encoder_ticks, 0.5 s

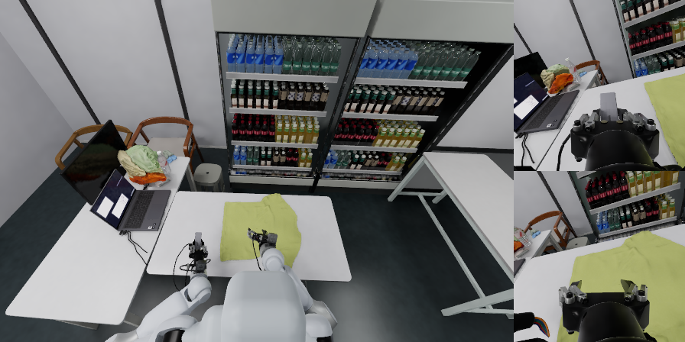R joints -44 71 -2 128 88 -40 77, 507 -31 198, 76 25 -60, 6 -95 -32, 80. L joints 71 -35 -2 -134 -47 25 -65, 455 282 168, 90 25 -36, 14 -94 -31, 35. Camera -56 -5 1272, 68 -3 -73, -1 -100 3
1548,2852,2021,3503,3047,1592,2921,80,2861,1645,2029,527,1513,2330,1303,35

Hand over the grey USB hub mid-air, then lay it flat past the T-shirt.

1789,2875,1878,3397,3338,1843,3044,73,2716,1579,2247,640,1786,2346,1380,0
